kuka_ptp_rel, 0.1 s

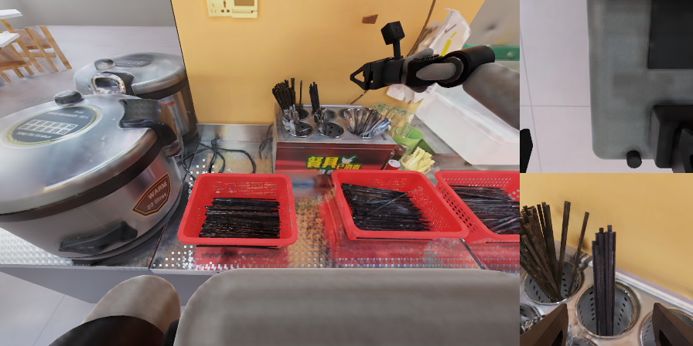R joints -44 57 -23 -98 63 30 -11, 684 -244 399, 84 41 -36, 46 -89 5, 50. L joints 55 19 1 -106 1 42 0, 99 193 -263, 10 0 -100, -1 -100 0, 89. Torso joints 680. Base. Camera 64 59 609, 70 0 -71, 0 -100 0

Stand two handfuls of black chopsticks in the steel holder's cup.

END
